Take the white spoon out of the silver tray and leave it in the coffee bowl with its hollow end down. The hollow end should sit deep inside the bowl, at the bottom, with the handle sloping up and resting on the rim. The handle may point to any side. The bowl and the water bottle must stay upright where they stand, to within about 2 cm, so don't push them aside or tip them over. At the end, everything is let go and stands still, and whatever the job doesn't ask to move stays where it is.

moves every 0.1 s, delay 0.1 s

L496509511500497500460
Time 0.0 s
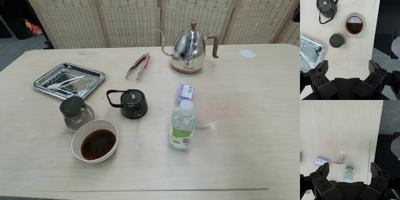C547 R561524304502600501501501400085e559443184 L436528305503600499502499400085e434441187

L491518523500494500460
L491518522500494500460
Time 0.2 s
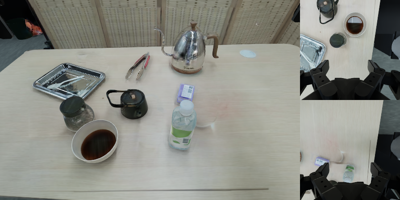C547 R561524304502600501501501400085e559443184 L435529306503600500502499400077e434441188

L489525528499492500462
L487528533498490500472
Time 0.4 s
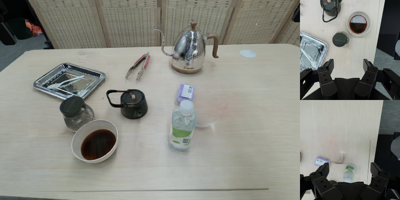C547 R561524304502600501501501400085e559443184 L434531309502600500505500400057e434440191

L486529538498488500481
L484532542498488500491
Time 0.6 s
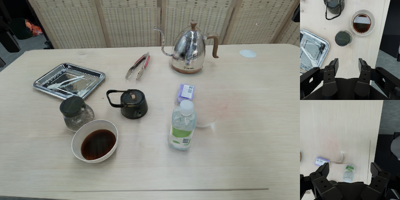C547 R561524304502600501501501400085e559443184 L432534312502600501509501400039e435438196

L484534544498488500500
L484534544498488501500
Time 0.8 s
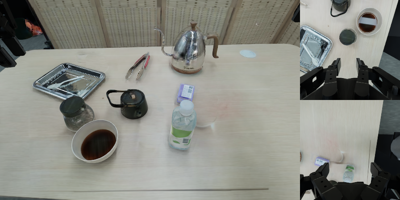C547 R561524304502600501501501400085e559443184 L430538318502600501514501401034e435436203

L484534544498488501500
L484534544498487501500
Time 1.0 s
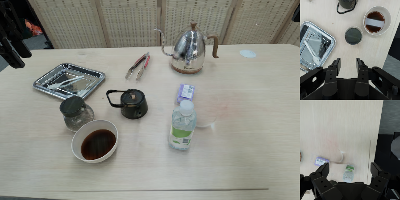C547 R561524304502600501501501400085e559443184 L428542323502600501519500402034e435434211

L484534544498488501500
L483534544498488500500
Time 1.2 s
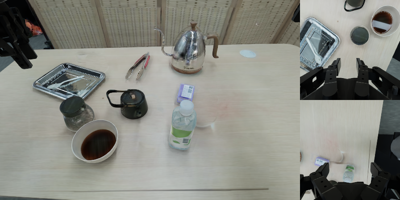C547 R561524304502600501501501400085e559443184 L426547329502600501524500403034e434434219

L483535545498488500500
L483535544499488500500
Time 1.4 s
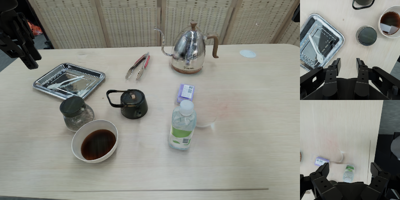C547 R561524304502600501501501400085e559443184 L424552335502600500531500405034e433434229

L483536544499487501500
L484537544499487500500
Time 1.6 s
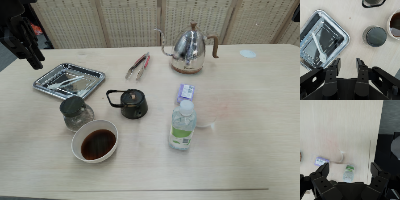C547 R561524304502600501501501400085e559443184 L422555339502600500534500406034e433435235

L484536544499487500500
L484538544499488500500
